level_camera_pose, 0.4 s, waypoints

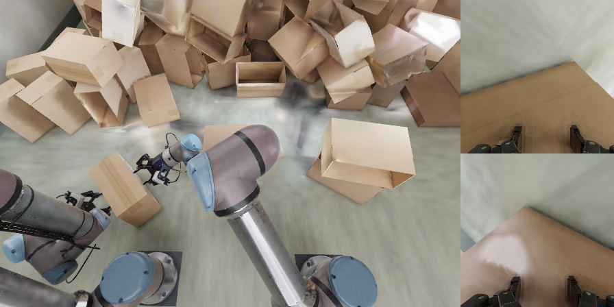R -422 845 389, -83 51 -23, 53 59 -60, 58. L -535 840 290, 36 62 70, -61 -41 68, 59. Camera 960, -3 86 51, 100 4 0
R394711347417551477553559440058 L366710323536562570439459568059

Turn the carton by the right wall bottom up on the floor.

R395711347417550476553560440059 L366711322536562570439459568058
